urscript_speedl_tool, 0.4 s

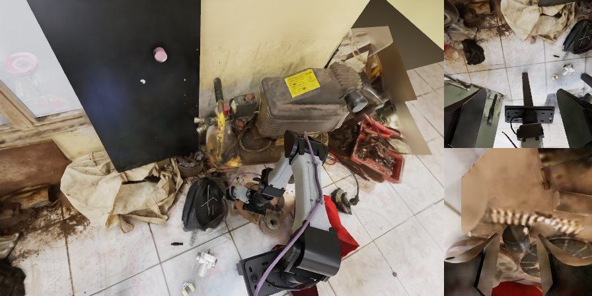R 308 992 249, -10 100 0, 20 1 98, 45. L -332 245 145, -13 88 45, 96 0 29, 87. Camera 1014, 13 87 47, 99 -14 0

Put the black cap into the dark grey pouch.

speedl(in_tool([-0.001, 0.000, 0.000, 0.00, -0.01, -0.01]), a=5) # right
rq_move(137) # right
speedl(in_tool([0.000, 0.000, 0.000, 0.00, 0.00, 0.00]), a=5) # left
rq_move(0) # left
